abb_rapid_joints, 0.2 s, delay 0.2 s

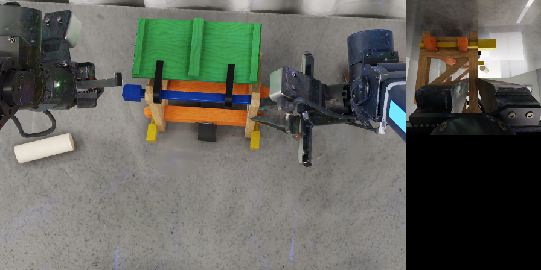R joints 3 144 97 -30 -61 -75, 471 -77 100, 7 86 -50, -100 8 0, 14. L joints -3 123 83 -25 19 -7, 487 162 147, 40 -37 -84, 9 93 -36, 0. Camera 163 2 834, 35 1 -94, 2 -100 0
T_ROB_R: MoveAbsJ [3.3,144.1,97.1,-29.8,-60.8,-75.4], vmax, fine, tool0;
T_ROB_R: g_MoveTo 14.0;
T_ROB_L: MoveAbsJ [-3.4,123.2,83.2,-24.5,18.9,-7.0], vmax, fine, tool0;
T_ROB_L: g_MoveTo 0.0;

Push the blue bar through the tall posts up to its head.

T_ROB_R: MoveAbsJ [3.1,144.7,97.3,-30.3,-58.7,-76.0], vmax, fine, tool0;
T_ROB_R: g_MoveTo 0.0;
